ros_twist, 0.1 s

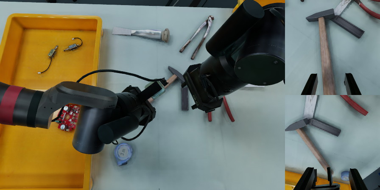R 281 -118 142, -7 19 -98, -93 -36 0, 54. L 280 3 60, 34 -46 -82, -82 -58 -1, 45. Camera 142 34 612, 29 -3 -96, 0 -100 3

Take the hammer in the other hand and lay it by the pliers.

right_twist: {linear: {x: 0.000, y: 0.000, z: 0.000}, angular: {x: 0.00, y: 0.00, z: 0.00}}
right_gripper: {position: 0.054}
left_twist: {linear: {x: 0.000, y: 0.001, z: -0.007}, angular: {x: 0.00, y: 0.01, z: 0.03}}
left_gripper: {position: 0.046}
